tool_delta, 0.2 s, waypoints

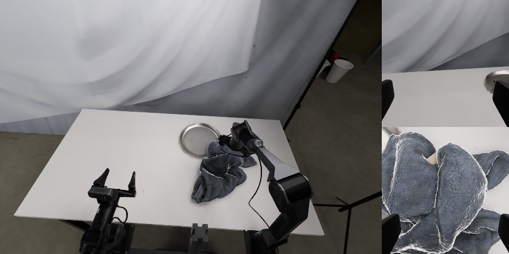R 238 731 483, 12 96 26, 87 2 -49, 100. L -259 662 310, 9 -1 100, 99 6 -9, 100. Camera 894, 2 76 65, 100 -3 0

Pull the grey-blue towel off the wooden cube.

R496509524498497501500
